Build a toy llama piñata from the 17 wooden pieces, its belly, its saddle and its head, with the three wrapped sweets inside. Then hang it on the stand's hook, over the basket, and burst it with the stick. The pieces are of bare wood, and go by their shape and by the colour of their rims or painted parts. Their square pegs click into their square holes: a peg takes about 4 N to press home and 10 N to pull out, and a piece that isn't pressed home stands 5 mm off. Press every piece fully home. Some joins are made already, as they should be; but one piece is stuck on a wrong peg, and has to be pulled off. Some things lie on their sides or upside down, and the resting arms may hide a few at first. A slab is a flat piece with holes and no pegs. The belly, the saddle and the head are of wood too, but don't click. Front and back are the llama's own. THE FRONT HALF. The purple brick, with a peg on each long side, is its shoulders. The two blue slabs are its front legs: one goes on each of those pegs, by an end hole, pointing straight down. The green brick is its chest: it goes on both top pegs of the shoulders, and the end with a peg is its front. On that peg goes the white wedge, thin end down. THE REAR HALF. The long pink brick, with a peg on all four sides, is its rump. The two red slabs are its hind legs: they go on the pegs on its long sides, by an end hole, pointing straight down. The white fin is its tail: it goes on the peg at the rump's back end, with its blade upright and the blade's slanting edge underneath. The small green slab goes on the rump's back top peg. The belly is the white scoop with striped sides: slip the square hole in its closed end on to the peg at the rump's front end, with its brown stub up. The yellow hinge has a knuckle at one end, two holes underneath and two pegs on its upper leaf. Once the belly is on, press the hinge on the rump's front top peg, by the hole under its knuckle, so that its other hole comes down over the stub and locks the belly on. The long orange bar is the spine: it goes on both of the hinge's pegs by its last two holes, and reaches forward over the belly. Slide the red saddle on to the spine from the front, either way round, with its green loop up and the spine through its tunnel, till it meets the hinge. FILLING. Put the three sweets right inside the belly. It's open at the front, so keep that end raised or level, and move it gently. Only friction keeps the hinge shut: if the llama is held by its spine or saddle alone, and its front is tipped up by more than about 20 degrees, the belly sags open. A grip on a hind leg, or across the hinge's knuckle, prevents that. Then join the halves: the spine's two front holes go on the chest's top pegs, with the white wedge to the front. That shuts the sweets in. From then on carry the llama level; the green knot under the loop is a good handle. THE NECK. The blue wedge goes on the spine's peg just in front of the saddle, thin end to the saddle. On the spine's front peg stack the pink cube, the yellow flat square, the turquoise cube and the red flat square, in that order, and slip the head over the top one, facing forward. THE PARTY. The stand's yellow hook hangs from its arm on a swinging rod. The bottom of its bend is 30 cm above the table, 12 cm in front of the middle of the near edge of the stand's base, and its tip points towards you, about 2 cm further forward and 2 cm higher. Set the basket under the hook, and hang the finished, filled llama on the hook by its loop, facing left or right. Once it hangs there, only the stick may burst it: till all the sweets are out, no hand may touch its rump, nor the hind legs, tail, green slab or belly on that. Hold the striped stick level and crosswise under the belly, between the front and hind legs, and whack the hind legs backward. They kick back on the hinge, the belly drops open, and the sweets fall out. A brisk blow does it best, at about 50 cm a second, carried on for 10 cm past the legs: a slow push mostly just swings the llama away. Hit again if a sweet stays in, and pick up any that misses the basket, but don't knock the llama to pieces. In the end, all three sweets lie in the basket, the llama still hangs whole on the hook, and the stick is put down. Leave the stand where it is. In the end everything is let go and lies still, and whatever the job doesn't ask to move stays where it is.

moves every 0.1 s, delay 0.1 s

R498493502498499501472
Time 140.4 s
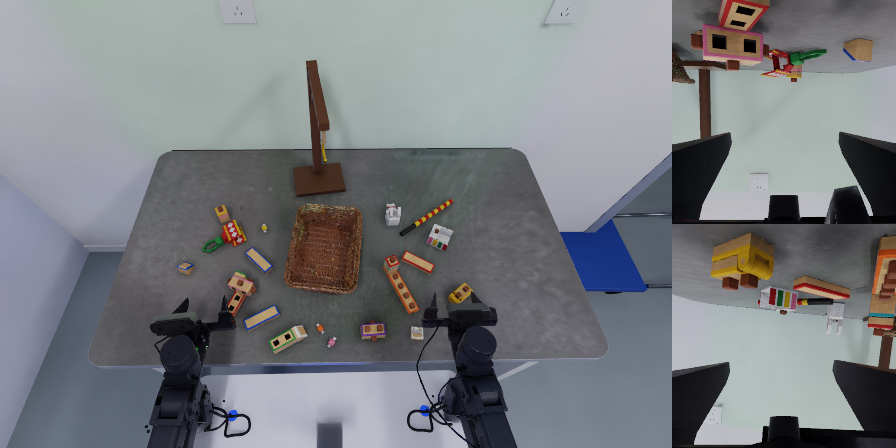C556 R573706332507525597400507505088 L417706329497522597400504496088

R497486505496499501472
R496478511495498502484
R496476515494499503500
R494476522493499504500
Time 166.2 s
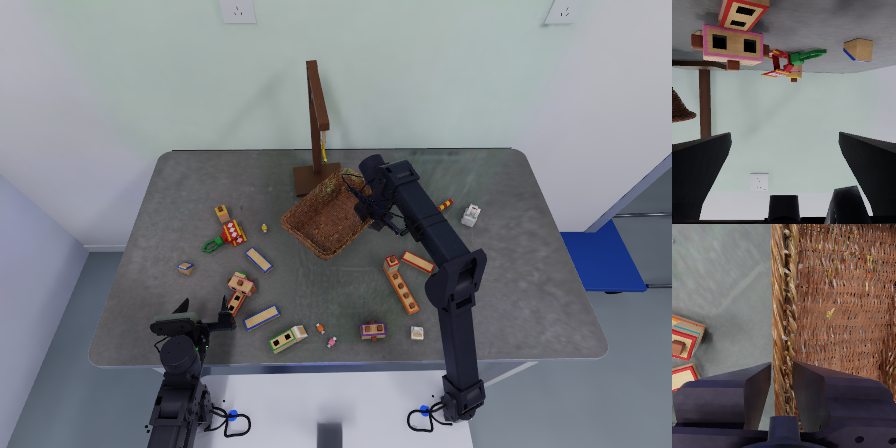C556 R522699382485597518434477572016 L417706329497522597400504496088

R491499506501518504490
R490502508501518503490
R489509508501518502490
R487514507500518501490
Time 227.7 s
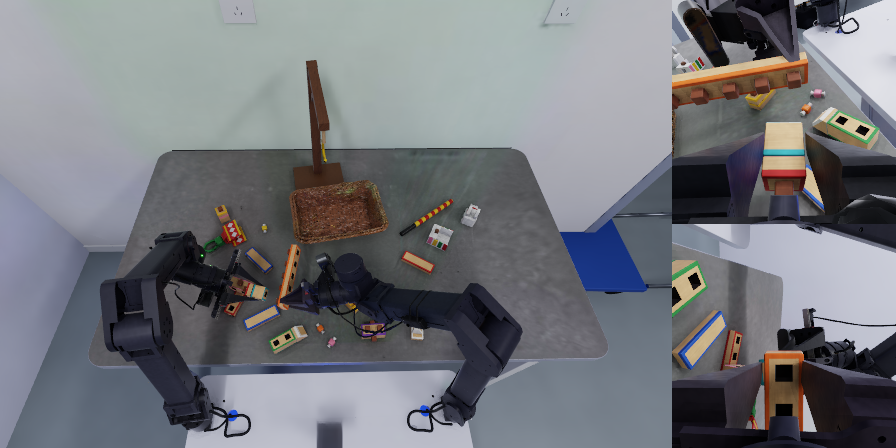C556 R469699326404527496473404498031 L450704332589543487473527407031

L487512521512510514490
L486512522512510514490
L486512523512509514490
L485511524512509514490
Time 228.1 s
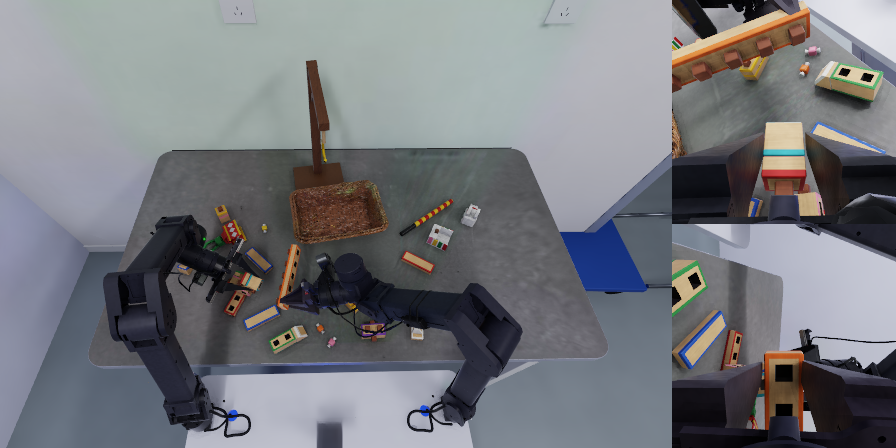C556 R469699326404527496473404498031 L445707340578561484457534416031

L484510526512509514490
L483511528512508515490
L483511529512508515490
L482511531513508515490
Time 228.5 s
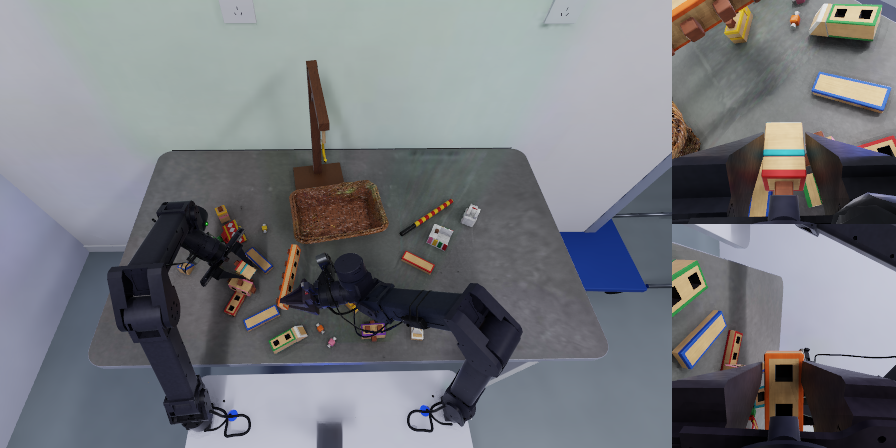C556 R469699326404527496473404498031 L439710350564576487442536427031

L481511532513507516490
L481510534513507516490
L481509536513506516490
L481509537513506516490
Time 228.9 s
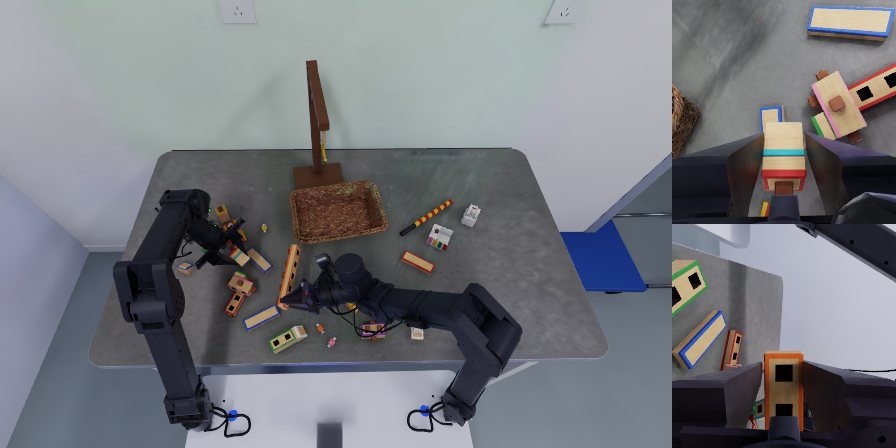C556 R469699326404527496473404498031 L433712361547588495429534438031

L480508538513505516490
L480507539513505516490
L486505526509503511490
L486504526509503511490
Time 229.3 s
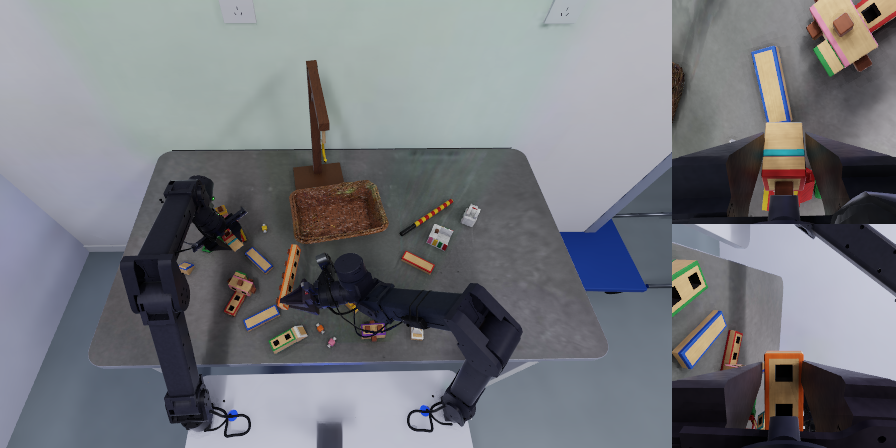C556 R469699326404527496473404498031 L426714374529595506420528447031

L484504533511503514490
L487504528509502511490
L486503529509502511490
L483502534511502513490
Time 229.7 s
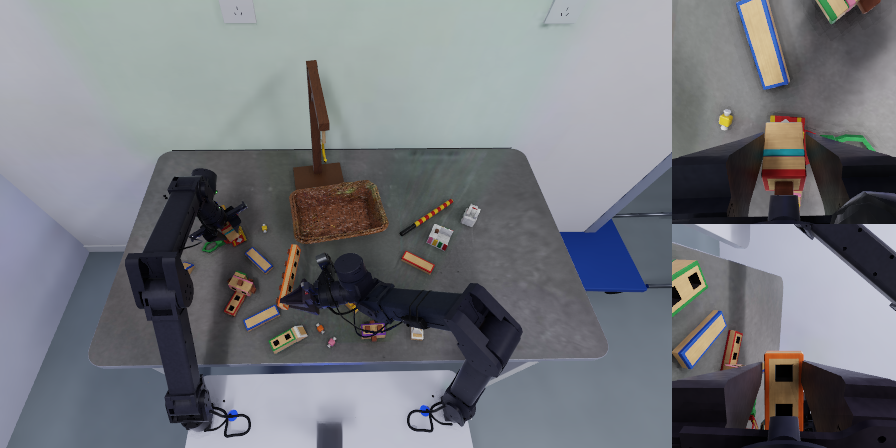C556 R469699326404527496473404498031 L422714382517598514415522451031

L486502528509501511490
L487500529510501512490
L484498535511500514490
L487499529509500511490
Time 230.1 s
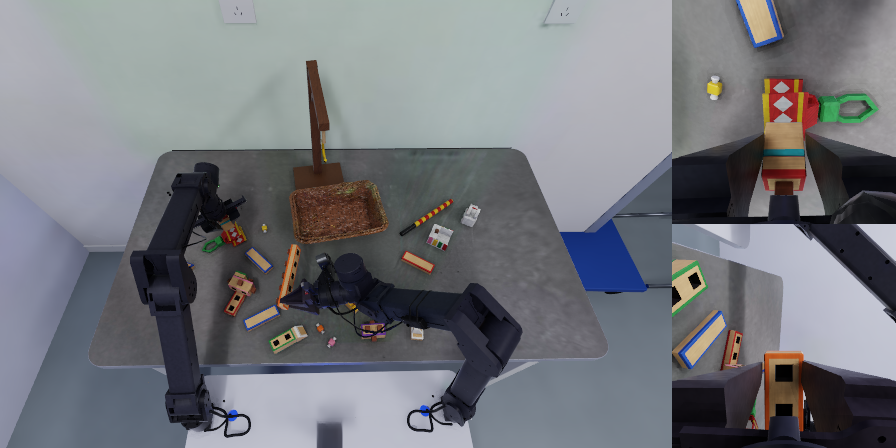C556 R469699326404527496473404498031 L417714391503597524412514454031

L487499526509500510490
L487498526509500511490
L487496528509500511490
L491498521507500508490
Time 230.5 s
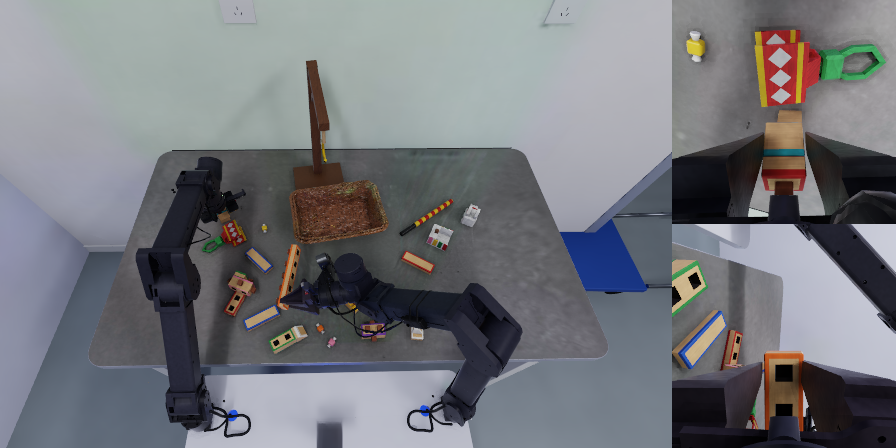C556 R469699326404527496473404498031 L413713400491594533411507455031

L493504516506499506490
L494508515505499506490
L494509513504499505490
L494508512504500504490
